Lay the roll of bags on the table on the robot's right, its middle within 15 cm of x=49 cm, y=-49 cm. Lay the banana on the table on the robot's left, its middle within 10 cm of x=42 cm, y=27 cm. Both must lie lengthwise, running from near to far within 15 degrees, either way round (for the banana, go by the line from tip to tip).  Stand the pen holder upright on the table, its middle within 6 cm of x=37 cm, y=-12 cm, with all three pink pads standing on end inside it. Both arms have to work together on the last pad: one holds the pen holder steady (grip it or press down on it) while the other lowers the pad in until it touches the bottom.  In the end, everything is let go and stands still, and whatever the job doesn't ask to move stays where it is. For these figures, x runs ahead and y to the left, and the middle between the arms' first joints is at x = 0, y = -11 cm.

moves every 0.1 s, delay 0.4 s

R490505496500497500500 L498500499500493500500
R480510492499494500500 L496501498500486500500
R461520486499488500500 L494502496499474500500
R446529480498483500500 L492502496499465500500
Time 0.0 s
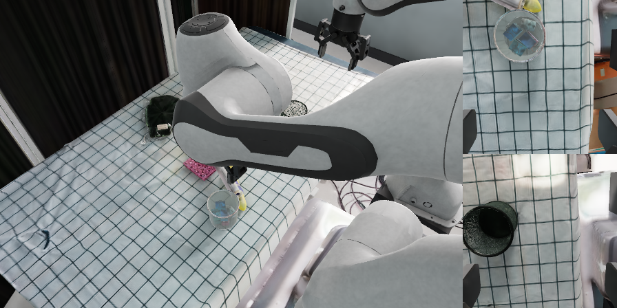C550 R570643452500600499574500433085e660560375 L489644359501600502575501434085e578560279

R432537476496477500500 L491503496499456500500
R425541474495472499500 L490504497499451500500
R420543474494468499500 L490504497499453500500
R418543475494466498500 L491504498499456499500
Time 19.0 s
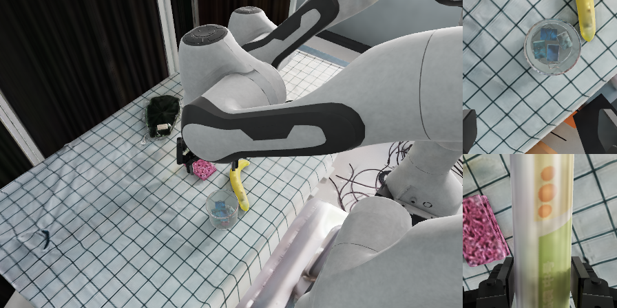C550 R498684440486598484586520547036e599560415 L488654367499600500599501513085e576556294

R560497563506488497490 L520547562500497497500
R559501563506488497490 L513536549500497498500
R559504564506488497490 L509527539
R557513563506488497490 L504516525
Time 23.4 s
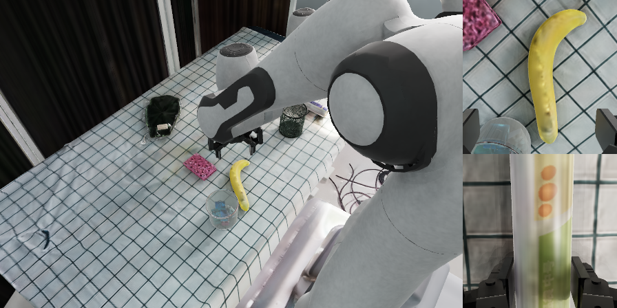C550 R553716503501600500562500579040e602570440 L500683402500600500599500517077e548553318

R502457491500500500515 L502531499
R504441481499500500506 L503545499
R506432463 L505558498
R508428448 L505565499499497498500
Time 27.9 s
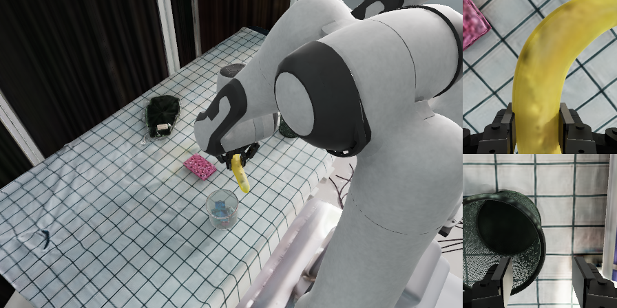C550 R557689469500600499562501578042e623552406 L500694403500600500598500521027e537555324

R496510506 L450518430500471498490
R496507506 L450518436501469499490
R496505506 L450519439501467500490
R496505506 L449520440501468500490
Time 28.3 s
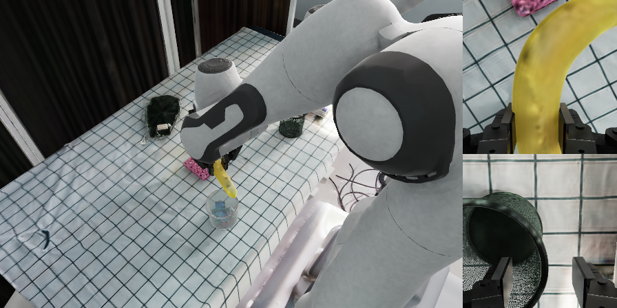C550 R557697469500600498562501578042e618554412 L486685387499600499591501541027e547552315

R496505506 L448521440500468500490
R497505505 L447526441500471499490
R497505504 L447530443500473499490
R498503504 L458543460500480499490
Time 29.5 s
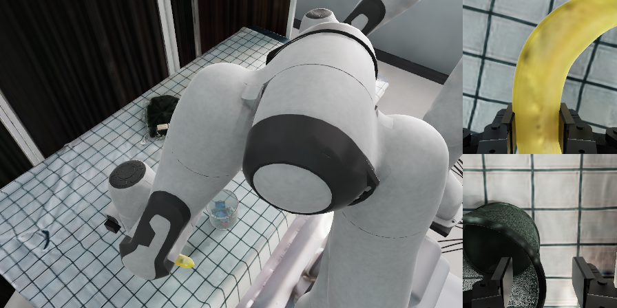C550 R556700470500600500562500579042e615555415 L450710342500600500542500591027e518559314

L496503502
L496502502
L498503502
L499503501
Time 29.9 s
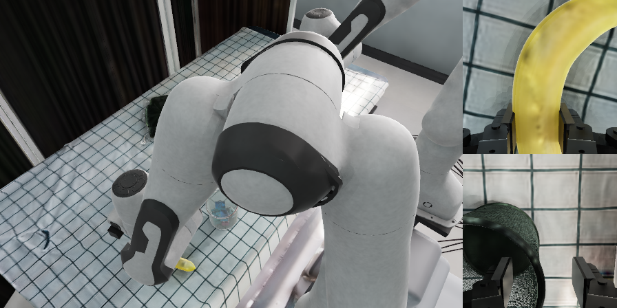C550 R556700470500600500562500578042e615555415 L450716342501600500541500591027e512562315

L499502501
L500501500
hold
hold
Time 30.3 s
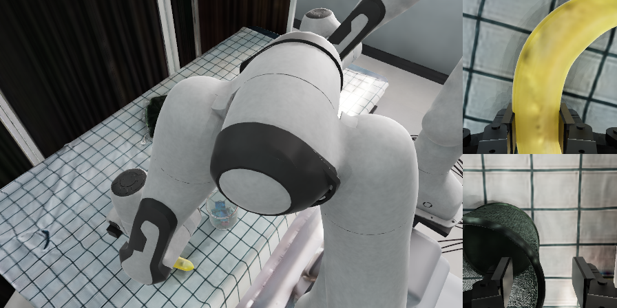C550 R556700470500600500562500578042e615555415 L449716343500600500541500591027e512563316

hold
hold
hold
hold
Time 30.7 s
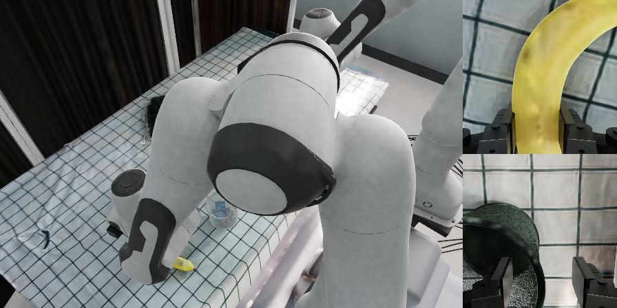C550 R556700470500600500562500579042e615555415 L449716343500600500541500591027e511563316

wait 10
R500500500500500500460 L500499500500500500540
R500500500500500500460 L500499500500500500540
R500500500500500500462 L500499500500500500540
R500500500500500500471 L500499500500500500540
R500500500500500500480 L500499500500500500540
R500500500500500500490 L501500500500500500532
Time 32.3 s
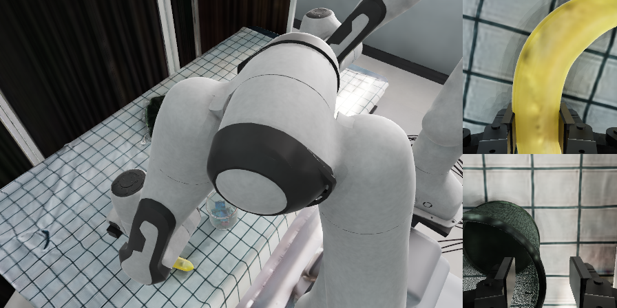C550 R556700470500600500562500579034e616555415 L449716343500600500541500591031e511563316

L501500499500500500524
L501500499500500499515
L501500499500500499506
hold
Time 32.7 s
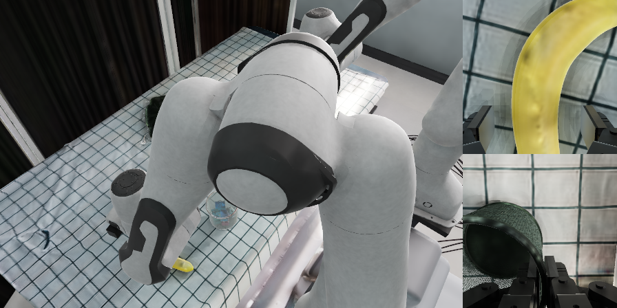C550 R556699470500600500562500579004e616555414 L449716343500600500541500591066e511563316

hold
hold
hold
hold
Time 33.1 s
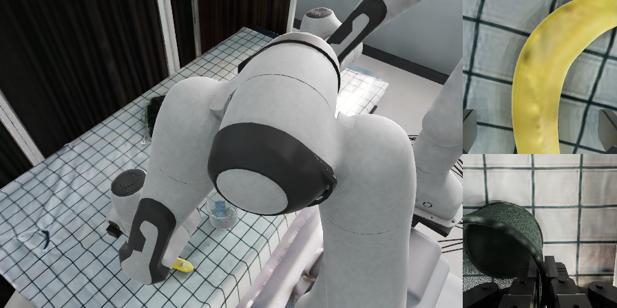C550 R556699470500600500562500579004e616555414 L449716343500600500541500591085e511563316

hold
hold
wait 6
R500491500 L499488502500501500500
R499481499 L499476502500502500500
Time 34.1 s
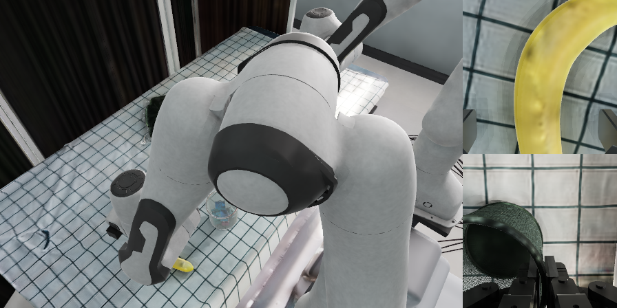C550 R556699470500600500562500579004e616555414 L449716342501600499541500591085e511563316

R494467489 L500458513500508501500
R487453480 L501444524500513501500
R475451462 L503437541500520501500
R466454447 L505435554500524501500
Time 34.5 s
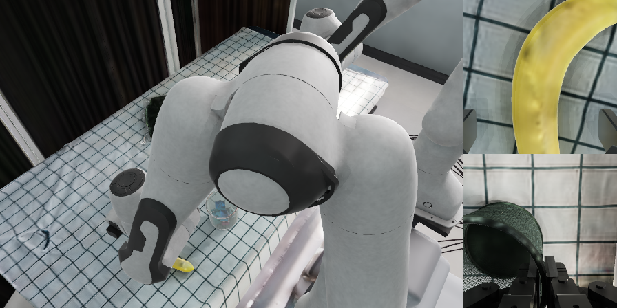C550 R556699470500600500562500579004e616555414 L449715343501600500541500591085e513562315

R461467435 L505443556500523501500
R461478430 L505453555500521501500
R464488429 L504467542500515500500
R465493430 L502479531500510500500
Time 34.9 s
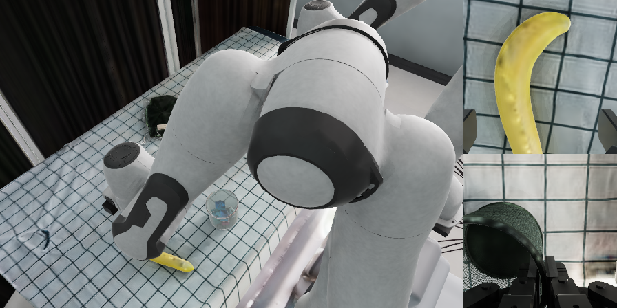C550 R553691465502600500562499579004e620553408 L449700351501600500554500584085e523557314

R466500432 L500490517501505499500
R465505434 L499498508
R468516444 L499502503
R469526453498501501496 L499503501
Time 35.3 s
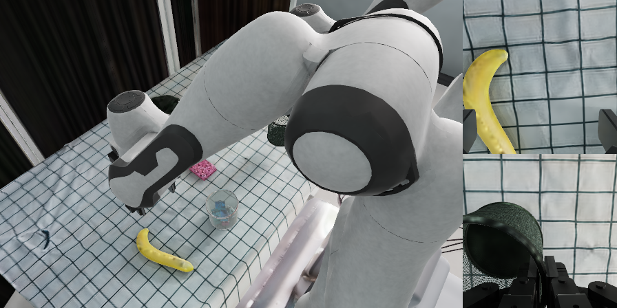C550 R542685448501600501561498579004e623552400 L451686365500600499569500573085e532555315

R475533470497501501496 L498503501
R480536484 L498503501
R484531494 L498503501
R486524498 L498503501
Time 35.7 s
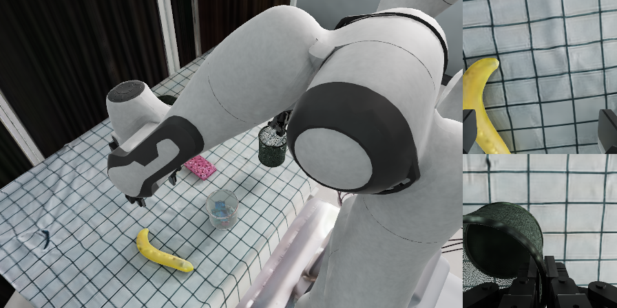C550 R533687426502600502561497579004e620552398 L451683369501600500572500569085e533554315

R487513500 L499503502
R488505502 L499502503
R490502502 L499502503
R491503501 L498501502
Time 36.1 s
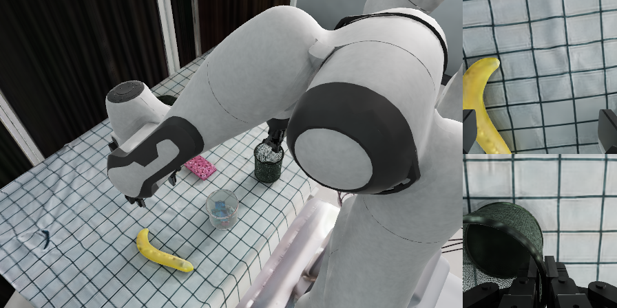C550 R531697420503600500561498579004e612554403 L451683369501600500572499569085e532554315

R493502501
R495502501
R497502500
R499502499
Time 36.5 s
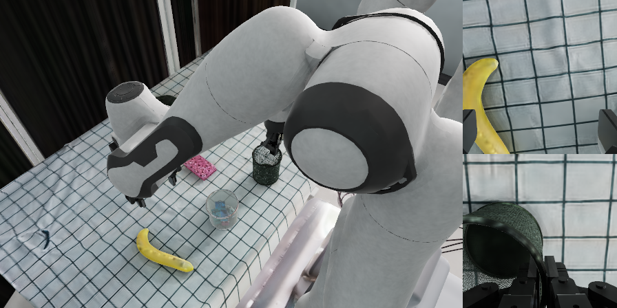C550 R529699420502600500561499579004e610555405 L451683369501600500572499569085e532555315

hold
R501502499
R501501499
R501501499500500500540
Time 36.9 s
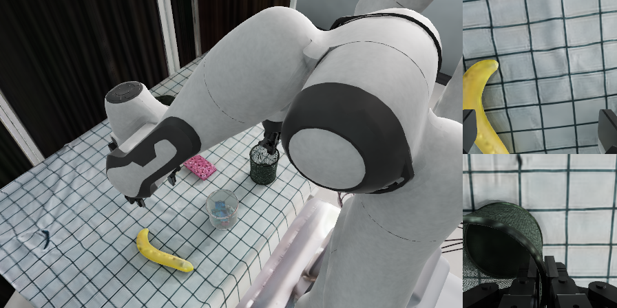C550 R528699421501600500562500579004e609555405 L450683370501600500572499569085e531555316

R501501499500500500540
R501501499500500500540
R501500499500500500540
R501498500501500500540
R500496500501500501540
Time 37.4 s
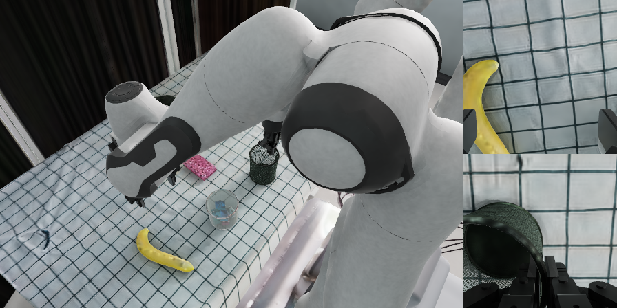C550 R528699421501600499562500579007e608555405 L450683370501600500572499569085e531555316

R500496500501500501540
R500496500501500500540
R501496500501500500533
R502496501500500500524
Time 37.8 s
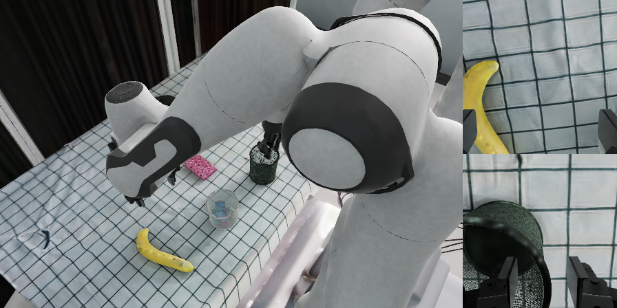C550 R528701420501600499562500579040e608556406 L450683370501600500572499569085e531555316

R502497501500500500515
R502497500500500500507
R503498499
R503499499
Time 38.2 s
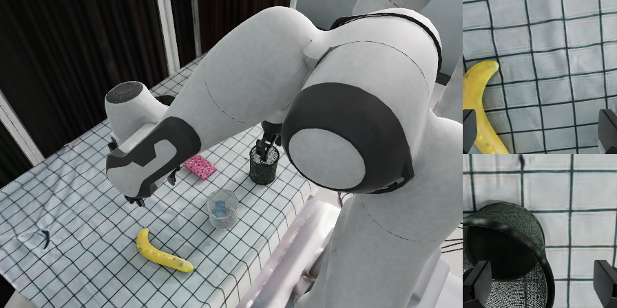C550 R527700420501600500562500579074e608556406 L450683370501600500572499569085e531555316

R504500499
R504501499
R503501499
R502500499
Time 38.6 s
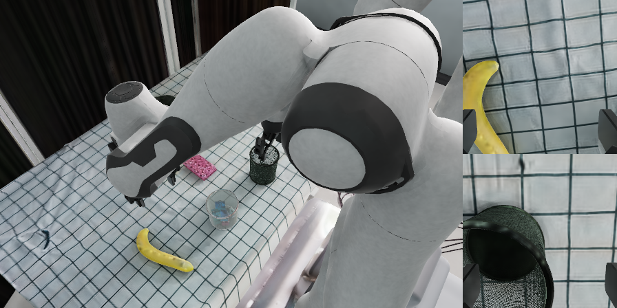C550 R527699421500600500562500579085e608556406 L450683370501600500572499569085e531555316

hold
hold
hold
R499487499
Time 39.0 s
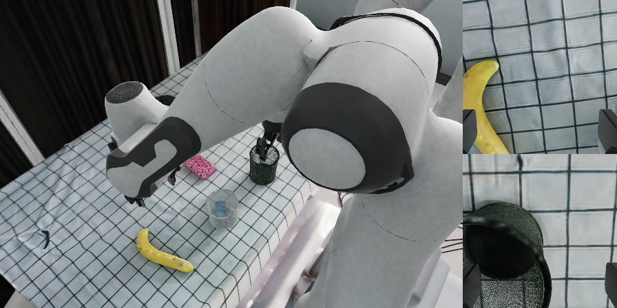C550 R528700421500600500562500579085e608555405 L450683370501600500572499569085e531555316

R498475499
R479461497500501500500
R460452494501502500500
R434460490501504501500
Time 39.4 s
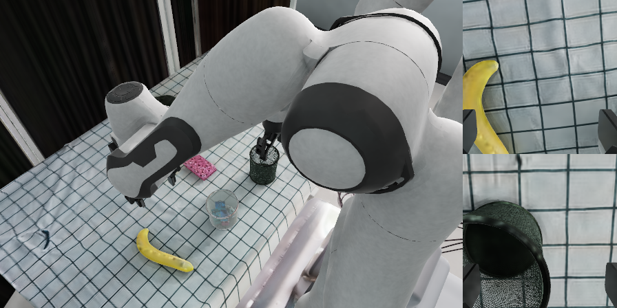C550 R528699420501600500562500578085e609555405 L450684370501600500572499569085e531555316

R416473485500507501500
R405490483500508500500
R399505484499508498500
R404519487499507497500
